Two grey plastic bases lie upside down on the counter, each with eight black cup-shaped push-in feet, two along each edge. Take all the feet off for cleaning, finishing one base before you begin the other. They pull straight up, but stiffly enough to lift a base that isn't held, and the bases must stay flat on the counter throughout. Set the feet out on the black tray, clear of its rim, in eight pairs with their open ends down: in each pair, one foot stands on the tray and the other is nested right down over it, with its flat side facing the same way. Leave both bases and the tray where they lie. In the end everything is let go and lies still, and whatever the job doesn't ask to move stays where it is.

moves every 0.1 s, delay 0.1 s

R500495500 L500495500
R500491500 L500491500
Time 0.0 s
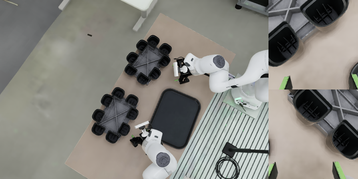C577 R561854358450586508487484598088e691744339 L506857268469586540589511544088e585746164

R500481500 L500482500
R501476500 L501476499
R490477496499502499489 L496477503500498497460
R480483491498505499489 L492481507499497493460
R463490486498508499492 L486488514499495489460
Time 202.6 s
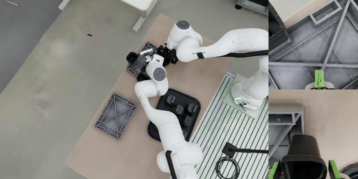C577 R547863380482595476581500441075e659750355 L521872379487588546591493540001e555797235

R500500499500500500460 L501514496
R500500499500500500460 L501514496
R500500500500500500460 L501514496
R500500500500500500460 L501514496
R500500500500500500460 L501514496
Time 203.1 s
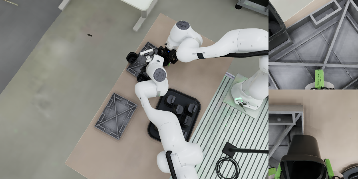C577 R547863380483595476581500442062e659750355 L521872379487587547591493540001e554797235

L501514496
L501514496
L501514496
R500498500 L501514496
R499496501 L501514496
R499494501 L501514496
R499491501 L501514496
R499489501 L501514496
R499487501 L501514496
R500486500 L501514496
R500486500 L501514496
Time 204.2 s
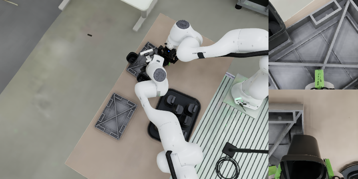C577 R547861380483595476581500442062e660750355 L521872379487587547591493540001e554797235

R500480500 L501514496
R500477500 L501514496
R500472499 L501506498
R501468499 L500498500
R509464496502497502490 L500487500
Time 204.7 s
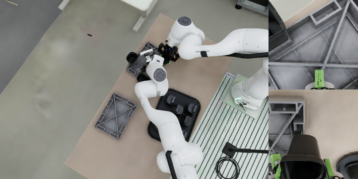C577 R547850380482595476581501442062e664748352 L521872379487588546591493540001e555796234

R517464492504495504490 L500475500
R521468483506492506490 L502463490499495497540
R519472478507489507490 L504462479497490495540
R513477471508487509490 L507461466496485492540
R511481468509486511490 L508461460495482489540
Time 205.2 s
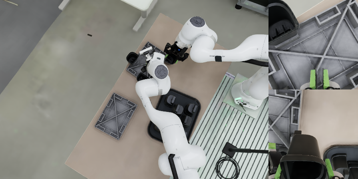C577 R554833373476595482588514455062e678744340 L522858374487590542586490550018e556788230

R509485463509484512490 L510460452495480485540
R507487460509482513490 L512459450496478483540
R503490458509481513490 L515460446496477481540
R501491457509481514490 L516462444496477479536
R499494456508480514490 L516463444498478476526
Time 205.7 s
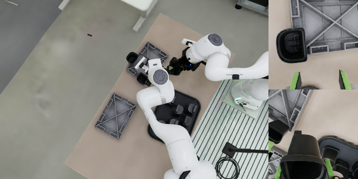C577 R557826353460591488591539490062e695745329 L527838350499595531554474580067e560767214

R499495457508479514490 L515466445499478475517
R497497459507479513490 L517470447500478474507
R496497459506480513490 L518472450501479473500
R495499462504481512490 L517476456503482473500
R495500464504481511490 L515480459503483473500
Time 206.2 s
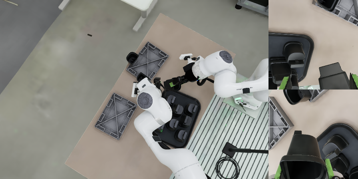C577 R555823330445581481576558529062e704746329 L535821323530589536502462593088e567752192

R494500469503483509490 L516486468504485476500
R493500472503485508490 L516490473504487478500
R495501479502488507490 L517497484504491482500
R496500482501490505490 L516502491504493485500
R498500492500495503490 L517510505503496492500
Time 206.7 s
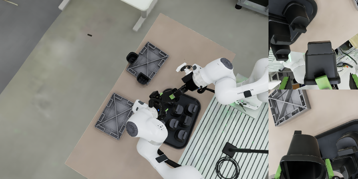C577 R553824316440574470555566551062e703745335 L542817309551570550465465587088e576747180

R498499498 L518516513
L517515517
L514513515
L507508508501500500460
L506504506501501500460
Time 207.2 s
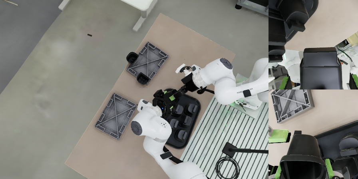C577 R553824315440573468553567553062e702745336 L549825314553567552461465585087e575748182

L503500504501500500460
L502498503501500500460
L502498501500500500460
L502498501500500500460
L502498501500500500460
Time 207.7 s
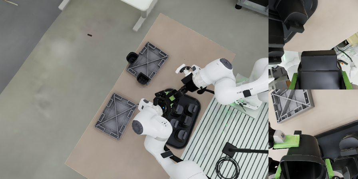C577 R553824314440573468553567553062e702745336 L550826315553567552461464585064e575748182

L502498501
L502498501
L502498501
L502498501
L502499501
R500500499500500500514 L502499501
R500500500500500500513 L502499501
R502497501500500500513 L502499501
R505496502500500499506
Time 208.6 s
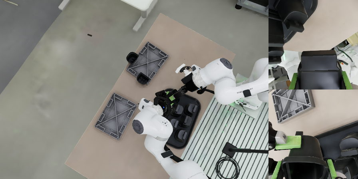C577 R552823314439573468552567553072e703745336 L550826315553567552461465585064e575748182

R511489505 L498499499504504503490
R517484508 L500499499507508506490
R520482509502502501500 L500499499513516512490
R520485508504504503500 L500500499518523518490
R516491505505505503500 L500501499524531523490
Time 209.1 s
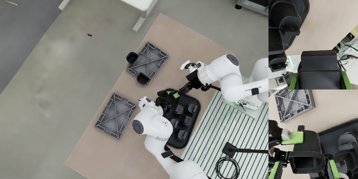C577 R558816317438572469552567552075e711747335 L550825316553567552483448584064e575748182

R512495503505505503500 L500501499526534526490
R506499503503503501500 L499501500517522517490
R505500502503503502500 L499501500517521517490
R503500502502502501500 L499501500514517513490
R505500500503504502500 L500501500517521516490
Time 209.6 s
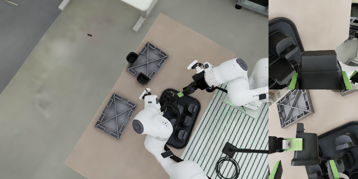C577 R562813318433570477552567553075e719750331 L550825315553567552541426553064e575748182

R504501501502502501500 L499501500514517514490
R504502501503503502492 L499501500517522517490
R503502501502502501492 L500500500513517514490
R503502499503504502494 L500500500517522516490
R503502501503503501500 L500501500514517513490
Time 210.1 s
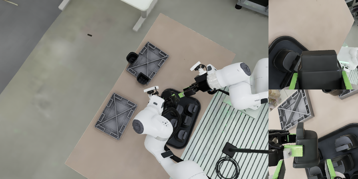C577 R563813317430569482552567552066e721752329 L550825315553567552574433512064e575748182

R502503501504503502500 L500501499517522517490
R502503501502502501500 L499501499514518514490
R501503500503504502500 L499500500517521517490
R502503501502503501500 L499500500514517513490
R501504500503503502500 L500501500517521516490
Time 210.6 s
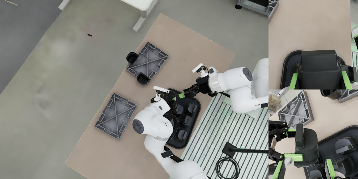C577 R563813316427567488553567552066e722753326 L550825315553567553585460466064e575748182

R501503501502502501500 L500501500514517513490
R500504500503503502500 L500501499517522517490
R501504501503503501500 L499501500514517514490
R497506501 L500500500516520516490
R494508501 L500500500523529522490
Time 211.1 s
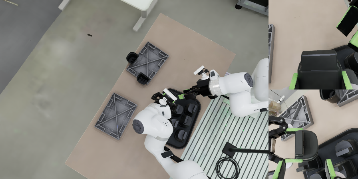C577 R563815316425565493553567553066e721753322 L550825315553567553572498431064e575748182

R486513501 L500501499520526520490
R480518501 L499501499515519515490
R478519500 L499501500509511509490
R479518499 L499501500504505504490
R485514499
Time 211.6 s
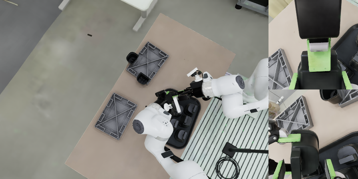C577 R555822315425565493553567552066e710748324 L550825315553567553540535415064e575748182

R489511500
R494505501501500500460
R497503501500500500460
R499502501500500500460
R500502501500500500460
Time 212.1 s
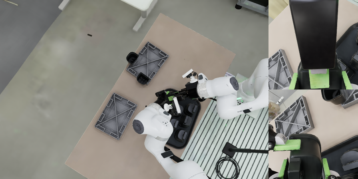C577 R550825315425565493553567552050e702746325 L550826315553567553539536415064e575748182

R500501499501499500460
R500500499501499500460
R500500499501499500460
R500500499
R500500499
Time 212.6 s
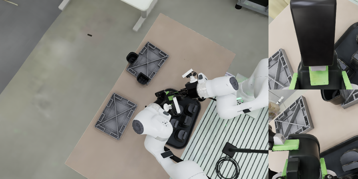C577 R550825315425565493553567552046e701746325 L550826315553567553539536415064e575748182

R500500499
R500500499
R500500499
R500500499 L502499500500500500519
R500500499 L502499500500500500519
R501501500 L500498498500500500519
R502502502 L496497497500499500512
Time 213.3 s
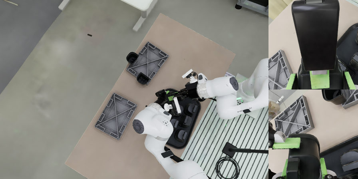C577 R550825315425565493552566553046e701746326 L551825315553567552538536415076e575748182

R505507507 L490492492
R507510508 L489488489
R507511510503494499490 L481489489499500499500
R504509508506487497490 L476494491498500497500
R500507508509479495490 L469501497497499496506
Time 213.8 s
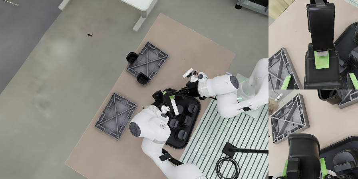C577 R553829317426566491550564559046e701745330 L546821312554566553540535415083e575748181

R497507508511475494490 L465503500497498496506
R494506507512472494490 L463505502495497496500
R493505507513470494490 L462507502494497496500
R492505506514470493490 L459509504493496497500
R491504506514470493490 L459510505492494498500
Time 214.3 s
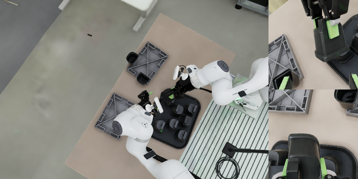C577 R551833321442578475517542589046e695744343 L528823312556566550546526415088e564752188

R490504505514471493490 L460511505491492499500
R489504505514471493490 L461512504490492500500
R488503505514470493490 L462513504489491501500
R488502505514470493490 L463513504489490502500
R488501506514471493490 L467512502489489503500
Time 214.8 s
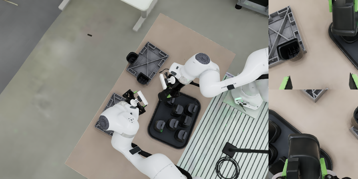C577 R546836323468590472468517593046e682744343 L508830315550573547559511420088e553758195

R489501505514471493490 L469512501488489504500
R490501504514471493490 L473511499489489505500
R490501505515471493490 L475509499490488506500
R491500505514472494490 L480508497491489506500
R492499503513474494490 L483507496491490506500
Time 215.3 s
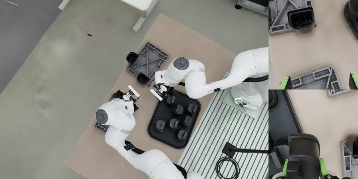C577 R541837325490599487423501564046e666747340 L495835315535584540574501433088e550761199

R494499504510479495490 L487505496493492505500
R496499503509483495490 L489505496495493505500
R498499502505492498490 L494503496497496503500
R500498502 L497501497
R502498502 L498500498
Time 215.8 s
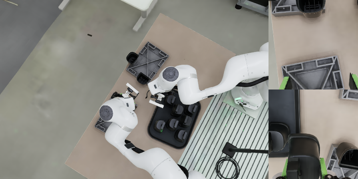C577 R538837326499600500408499539046e657750337 L491837314525590536581501441088e551761200

R502499502 L497500497
R502499502 L497500497
R501499502 L498500498
R501499501
hold
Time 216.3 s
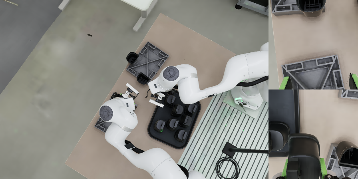C577 R538837326499600500408499539046e658750337 L490837314525590535581501441088e551761200

hold
hold
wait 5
R511501496
R522501492
R533503488500499500490
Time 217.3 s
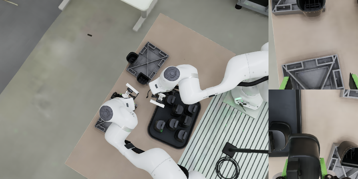C577 R541837325499600500408499539046e660749337 L490837314525590535581501441088e551761200

R534504486
R531511488499499501490
R527514489
R515521495
R503525498
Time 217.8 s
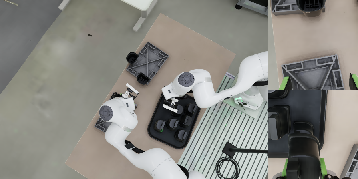C577 R557841320499600500407499538046e672745339 L490837314525590535581501441088e551761200

R496526500
R497525500
R499520499
R499519499
R498518499
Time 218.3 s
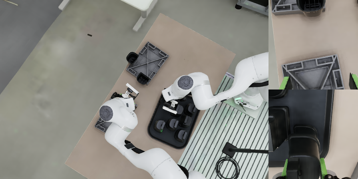C577 R557853320499600500408499538046e670746338 L490837314525590535581501441088e551761200

R498517499
R498514499
R498513500
R498511500
R498511500
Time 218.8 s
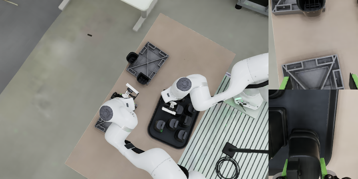C577 R557861320499600500408499538046e667747338 L490837314525590535581501441088e551761200

R498506499
R499502499
R499502499
R499502499
R499502499
R499502499
R499502499
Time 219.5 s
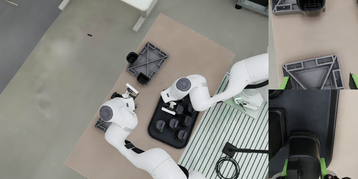C577 R557862320498600500408499538046e666747338 L490837314525590535581501441088e551761200

R499502499
R499502499500500500514 L501499502
R499501499500500500512 L502498504501500499500
R499498500500500500512 L503497507
R499493500500500500505 L504496509501500498500
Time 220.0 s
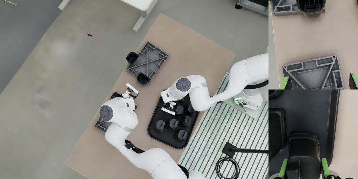C577 R557863319499600499407499538055e666747338 L491836314525590536581501441088e551761200

R500481501 L506496512501501498500
R502472501 L507496514502501497500
R502463501 L507496515
R502460501 L507496515501500498500
R497468512498506498460 L509496517501500498500
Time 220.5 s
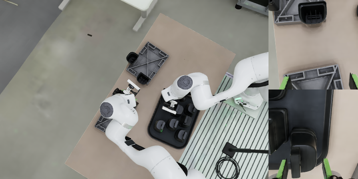C577 R556851319498600499407499538057e669746339 L494835320528588538581500441088e550763202

R492477523496512497460 L510498518
R484489538493517495460 L510501518501501498500
R480494541491520494460 L510501519
R475499547489524493465 L510503520
R473501551489526493474 L511505521
